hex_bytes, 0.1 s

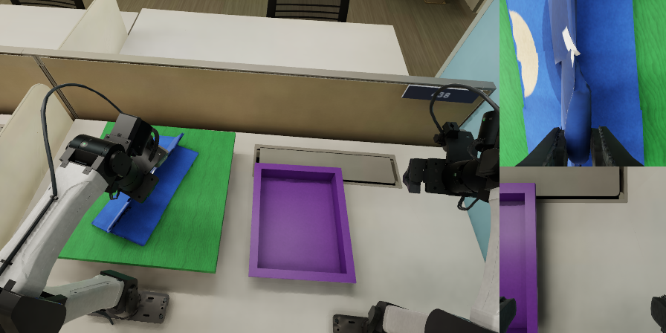R 401 543 328, 4 89 46, 100 0 -8, 81. L -250 639 358, -10 94 32, 86 24 -46, 12. Camera 858, 2 84 55, 100 -3 0

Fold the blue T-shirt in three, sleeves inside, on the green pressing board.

8008008008008008000007F086983889980483CFFF
